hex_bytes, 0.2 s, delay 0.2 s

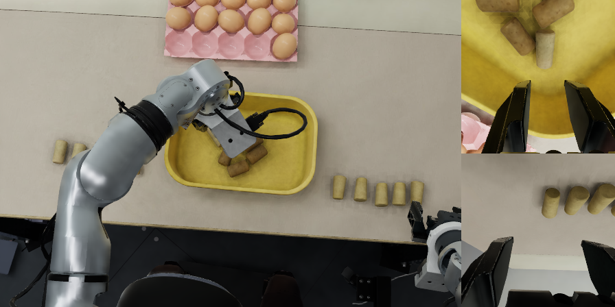R 315 823 124, 10 79 61, -99 1 16, 59. L -33 836 271, 0 100 2, -81 1 -59, 28. Camera 904, 0 97 25, 100 0 0

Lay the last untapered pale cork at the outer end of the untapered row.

7F58017C07F97FE8014447FB8057FF800800800A66
